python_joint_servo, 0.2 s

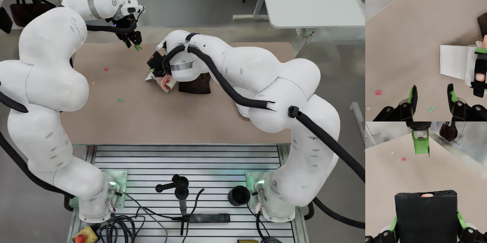R joints 48 25 0 -104 113 169 -117, 537 141 101, 41 73 -55, 87 -50 -1, 83. L joints -22 14 13 -98 -15 107 27, 591 241 161, -10 -17 -98, -49 -85 20, 52. Camera -164 10 971, 42 1 -91, 0 -100 -1
right.servo_j([0.843, 0.429, 0.008, -1.815, 1.970, 2.945, -2.044])
right.gripper.move(0.083)
left.servo_j([-0.388, 0.247, 0.229, -1.705, -0.255, 1.865, 0.470])
left.gripper.move(0.052)

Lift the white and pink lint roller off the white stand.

right.servo_j([0.840, 0.406, 0.011, -1.830, 1.936, 2.949, -2.012])
right.gripper.move(0.043)
